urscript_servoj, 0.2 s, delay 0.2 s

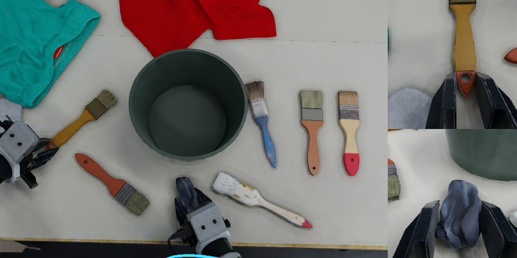R joints 1 -20 47 -35 12 30 -24, 218 17 20, 80 48 -36, 51 -86 -1, 36. L joints -18 55 5 26 -17 13 -60, 303 281 10, 56 -52 -65, -68 -73 -1, 18. Camera 92 17 842, 30 0 -95, 5 -100 2
servoj([0.0170, -0.3424, 0.8266, -0.6181, 0.2093, 0.5310, -0.4192]) # right
rq_move(141) # right
servoj([-0.3102, 0.9584, 0.0893, 0.4451, -0.2881, 0.2224, -1.0441]) # left
rq_move(198) # left

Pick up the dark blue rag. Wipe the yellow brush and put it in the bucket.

servoj([0.0403, -0.4044, 0.8518, -0.6802, 0.2099, 0.3816, -0.3323]) # right
rq_move(255) # right
servoj([-0.3146, 1.0719, 0.1565, 0.2721, -0.3492, 0.4040, -1.0672]) # left
rq_move(255) # left
